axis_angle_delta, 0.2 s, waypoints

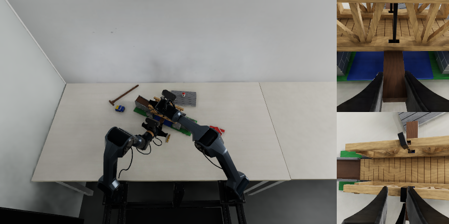R 426 53 145, 51 3 -86, -44 -85 -29, 22. L 384 73 42, 78 -40 -48, -46 -89 -1, 23. Camera -170 17 1070, 53 0 -85, -1 -100 -1

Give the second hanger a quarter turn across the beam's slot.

right position: -0.1 -0.4 0.9; rotation: -0.78 0.62 0.13 0.7; gripper: 2.3
left position: 0.0 0.0 0.0; rotation: 0.48 0.86 -0.17 0.1; gripper: 0.0
